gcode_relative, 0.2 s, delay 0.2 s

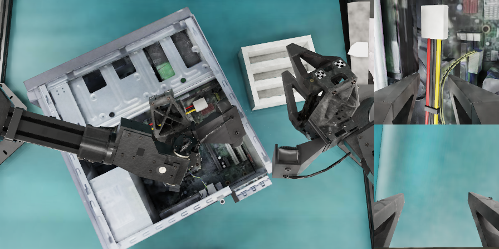R 45 -175 303, 84 45 -32, 28 15 95, 63. L 1 10 123, 54 1 -84, -78 -37 -51, 23. Camera -141 -4 795, 18 -1 -98, 0 -100 1

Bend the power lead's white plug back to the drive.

T1 G91 G1 X0.0 Y0.0 Z0.0 A0.0 B0.0 C0.0 S63.0
T2 G91 G1 X-13.3 Y0.4 Z21.9 A0.0 B0.0 C0.0 S24.3
